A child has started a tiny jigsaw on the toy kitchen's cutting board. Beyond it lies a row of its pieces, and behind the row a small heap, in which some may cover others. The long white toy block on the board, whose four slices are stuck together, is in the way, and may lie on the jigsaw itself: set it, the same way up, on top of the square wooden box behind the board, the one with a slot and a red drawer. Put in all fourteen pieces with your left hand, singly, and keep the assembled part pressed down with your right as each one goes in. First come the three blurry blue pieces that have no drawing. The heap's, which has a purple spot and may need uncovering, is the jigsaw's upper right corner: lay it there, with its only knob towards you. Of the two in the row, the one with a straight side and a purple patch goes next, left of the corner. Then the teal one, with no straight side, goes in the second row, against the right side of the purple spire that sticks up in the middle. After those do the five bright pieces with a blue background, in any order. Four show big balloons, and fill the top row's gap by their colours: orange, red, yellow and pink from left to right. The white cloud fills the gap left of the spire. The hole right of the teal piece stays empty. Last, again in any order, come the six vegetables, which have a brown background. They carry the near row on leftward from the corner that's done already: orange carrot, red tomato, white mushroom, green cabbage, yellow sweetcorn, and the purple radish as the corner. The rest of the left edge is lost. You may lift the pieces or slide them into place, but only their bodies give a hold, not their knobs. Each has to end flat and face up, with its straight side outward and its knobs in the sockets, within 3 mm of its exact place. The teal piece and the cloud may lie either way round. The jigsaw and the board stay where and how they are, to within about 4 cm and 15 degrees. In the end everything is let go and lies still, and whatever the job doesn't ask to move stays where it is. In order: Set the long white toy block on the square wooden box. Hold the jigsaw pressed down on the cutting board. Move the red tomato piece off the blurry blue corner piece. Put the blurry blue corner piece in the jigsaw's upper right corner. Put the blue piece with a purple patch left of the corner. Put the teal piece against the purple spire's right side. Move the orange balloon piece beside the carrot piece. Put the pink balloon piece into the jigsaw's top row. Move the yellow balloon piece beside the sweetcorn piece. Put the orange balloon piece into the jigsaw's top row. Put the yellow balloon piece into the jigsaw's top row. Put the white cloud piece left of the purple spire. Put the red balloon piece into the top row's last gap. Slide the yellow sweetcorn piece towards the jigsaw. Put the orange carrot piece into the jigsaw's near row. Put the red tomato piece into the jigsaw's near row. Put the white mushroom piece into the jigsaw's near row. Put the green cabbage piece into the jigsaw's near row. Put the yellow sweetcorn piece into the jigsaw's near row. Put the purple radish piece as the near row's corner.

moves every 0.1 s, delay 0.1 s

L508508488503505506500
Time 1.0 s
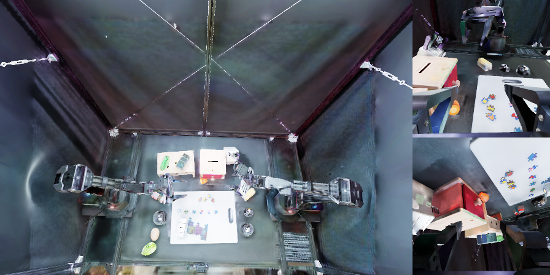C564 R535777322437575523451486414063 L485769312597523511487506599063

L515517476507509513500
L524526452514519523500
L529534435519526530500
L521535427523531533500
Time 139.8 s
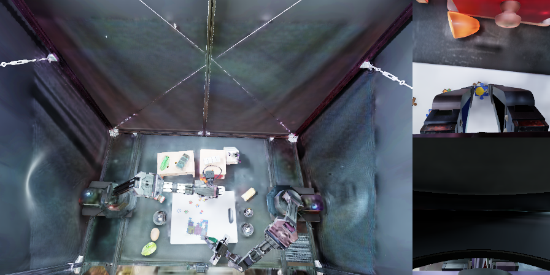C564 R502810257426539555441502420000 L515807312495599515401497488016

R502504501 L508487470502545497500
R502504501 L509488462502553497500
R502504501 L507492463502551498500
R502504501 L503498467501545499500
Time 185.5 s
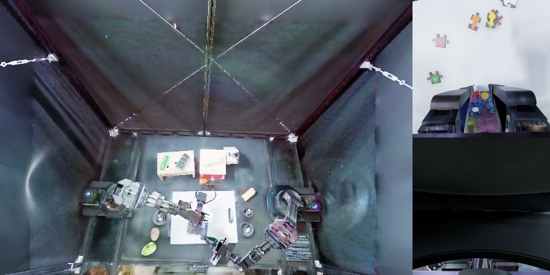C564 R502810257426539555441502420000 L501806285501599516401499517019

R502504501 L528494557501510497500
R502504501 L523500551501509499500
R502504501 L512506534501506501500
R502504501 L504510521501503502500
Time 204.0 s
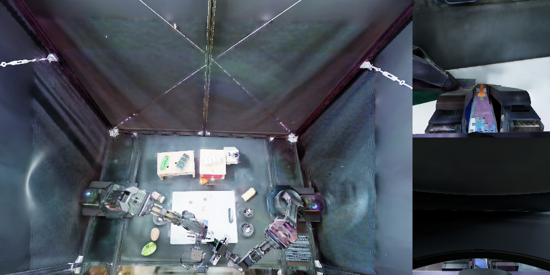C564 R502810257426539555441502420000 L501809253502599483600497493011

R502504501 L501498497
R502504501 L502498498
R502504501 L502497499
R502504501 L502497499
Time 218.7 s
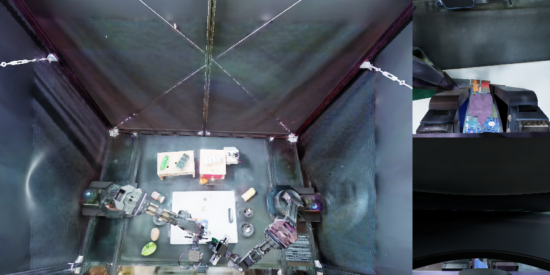C564 R502810257426539555441501420000 L499807254506598482600494500021

R503504502 L527492568498458498500
R502504501 L531493581498451498500
R502504501 L533493586498448498500
R503504502 L532493584499450498500
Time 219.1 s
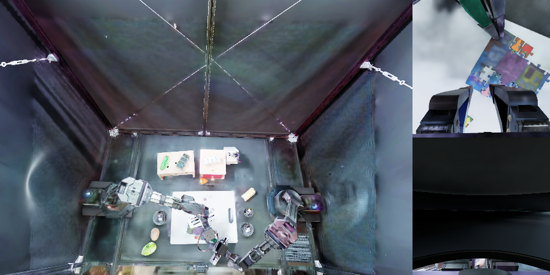C564 R502810257426539555441501420000 L509806277515598486586494551021

R502504501 L531494579499453498500
R502504501 L524498563499462498500
R502504501 L518501551500470499500
R503504502 L509505532500482501500
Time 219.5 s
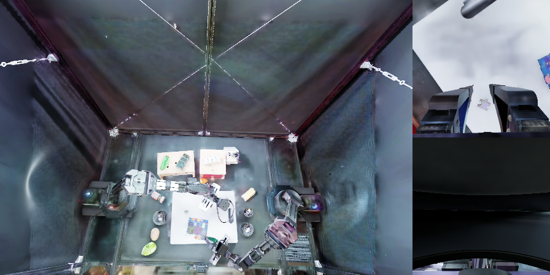C564 R502810257426539555441501420000 L519805302521598495546495589021

R502504501 L502509518500490502500
R502504501 L498509510500495502500
R502504501 L497507506
R502504501 L498504506
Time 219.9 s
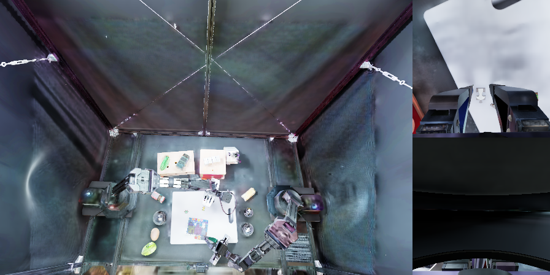C564 R502810257426539555441501420000 L520808307519598497535496594021

R502504501 L497504505501499501500
R503504502 L496505505
R502504501 L496503505
R502504501 L497501505
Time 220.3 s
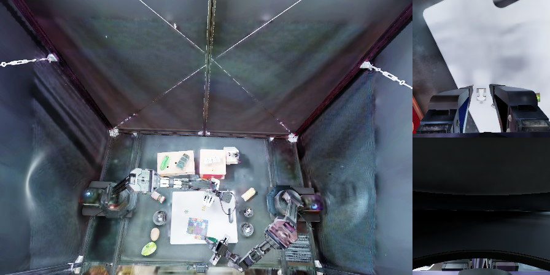C564 R502810257426539555441501420000 L520809308518598498535496594021

R502504501 L497501504
R503504502 L497501504
R503504502 L498501503
R502504501 L498500503
R502504501 L499500503
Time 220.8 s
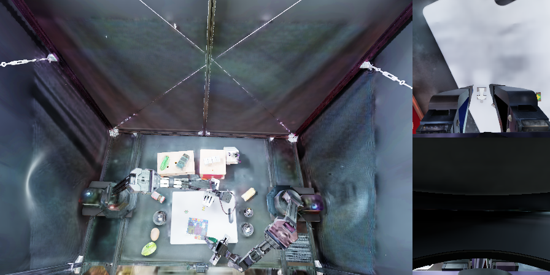C564 R502810257426539555441501420000 L520809308518598498534496594021

R502504501
R503504502
R503505501
R502504501
R502504501
R503504502
R503504502 L499501499
R502504501 L497504500500500501500
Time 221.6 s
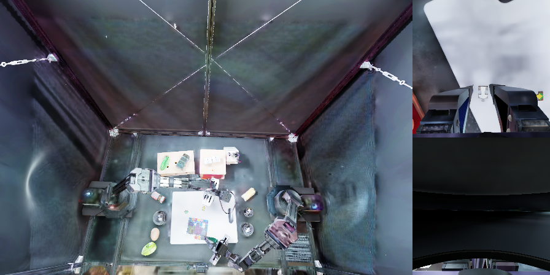C564 R502810257426539555441501420000 L519810309517598498534496594021

R502504501 L497504500
R503504502 L497503499499500502500
R502504501 L497506500
R502504501 L497510500500500502500
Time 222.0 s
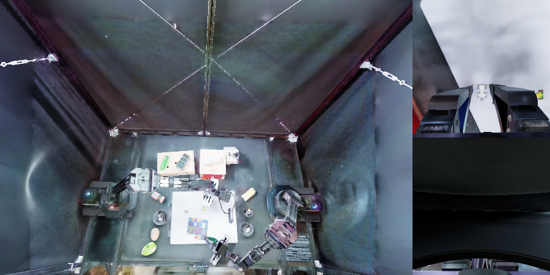C564 R502810257426539555441501420000 L518810309516599498534496594021

R502504501 L497510501
R502504501 L498509499
R503504502 L498507499
R503504502 L498508499
R502504501 L498507499
R502504501 L498507499
R503505501 L498507499
R502504501 L498507499
R502504501 L498507499500500502487
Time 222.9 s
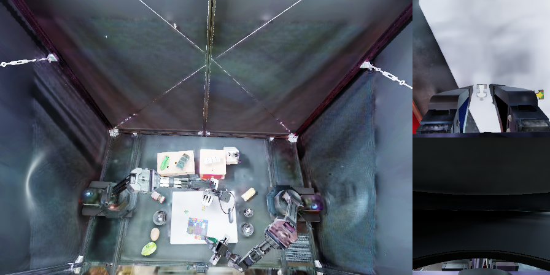C564 R502810257426539555441501420000 L518811309516599498533496594021

R502504501 L498507499500500502487
R502504501 L498508499499501502493
R502504501 L498507498
R502504501 L498507497
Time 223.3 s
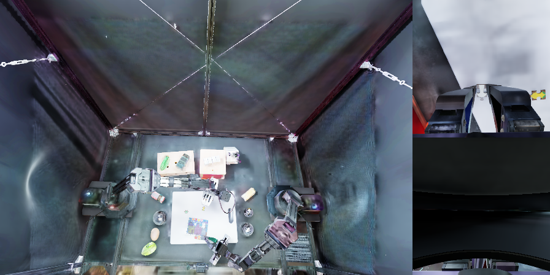C564 R502810257426539555441501420000 L518811309516599498533496594011

R503504502 L498507497
R502504501 L499501498500501501500
R502504501 L501496498500501500500
R502504501 L502491498500501498500
R503504502 L504486498
R502504501 L504481496500502496500
R502504501 L505476493501504495500
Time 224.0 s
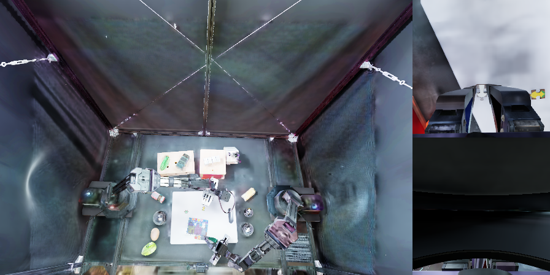C564 R502810257426539555441501420000 L518811309516599498533497594011

R503504502 L500477480501513495500
R502504501 L494483468501521496500
R502504501 L486488446501533497500
R503504502 L480489430501541497500
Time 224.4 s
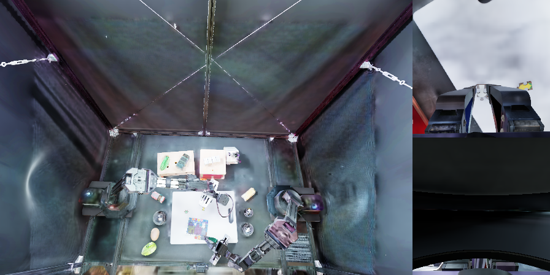C564 R502810257426539555441501420000 L516806304519598496549494587011

R503504502 L475489418501549497500
R502504501 L472489412501553497500
R502504501 L472490415501551497500
R502504501 L471491420501548498500
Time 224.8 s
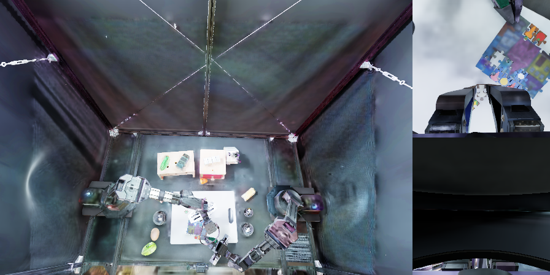C564 R502810257426539555441501420000 L507805276516598487589491544011

R502504501 L474497436500538500500
R503505501 L475502450500530501500
R502504501 L481506470501519502500
R502504501 L485510484501511503500
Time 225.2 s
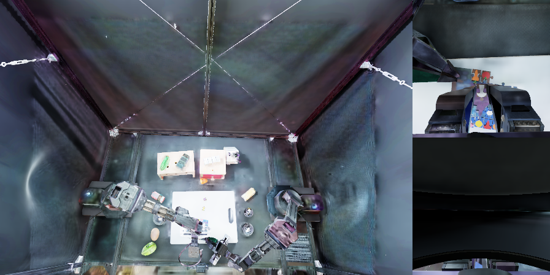C564 R502810257426539555441501420000 L498804255509598482600491500011

R503504502 L488512494501505504500
R502504501 L489513497501503504500
R502504501 L492511498501501504500
R503504502 L493508498501501503500
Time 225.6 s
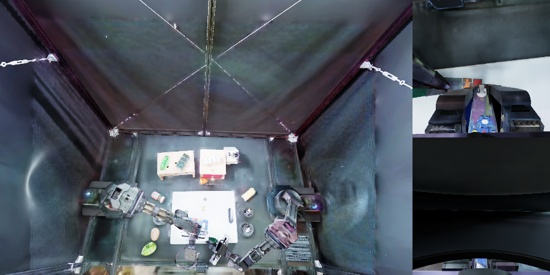C564 R502810257426539555441501420000 L495807254506598482600493494011

R502504501 L494506497
R502504501 L495505497
R502504501 L496504496
R503504502 L496504496
R502504501 L496504496
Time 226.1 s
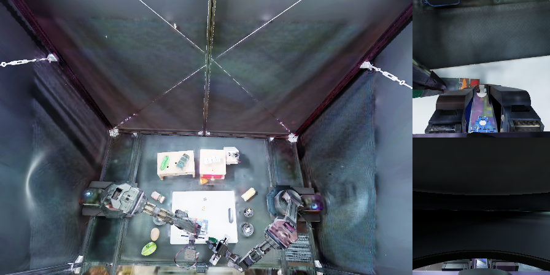C564 R502810257426539555441501420000 L495808254504598483600494494011

R502504501 L497503497
R503504502 L498501498
R502504501
R502504501
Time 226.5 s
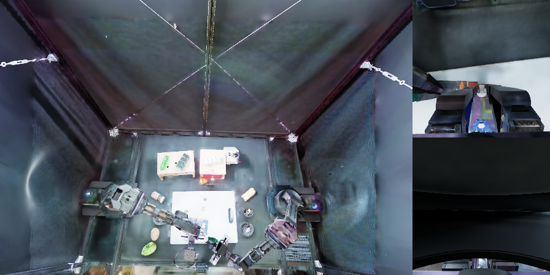C564 R502810257426539555441501420000 L494809253503599483600495493011

R502504501
R503504502 L499501500
R503504502 L499502500
R502504501 L500502500
R502504501 L500502500
R503505501
R502504501
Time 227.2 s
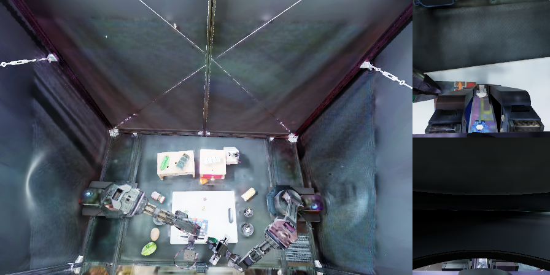C564 R502810257426539555441501420000 L493809253503599483600496494011

R502504501
R503504502
R502504501
R502504501
R503504502
R503504502
R502504501 L500499500500500501511
R502504501 L500499500500500501511
R503504502 L501500500500500500507
